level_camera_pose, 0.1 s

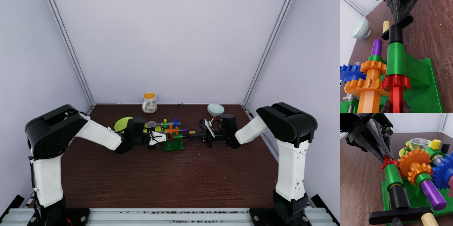R 121 575 509, -97 20 9, 10 1 100, 0. L -18 572 502, 81 41 42, 8 64 -77, 13. Camera 665, 0 63 77, 100 -1 0
R530644377403520509510501600000 L496643375581541542508564423013

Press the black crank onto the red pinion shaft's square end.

R531643378403520510510500599000 L496642375582540541507564423000
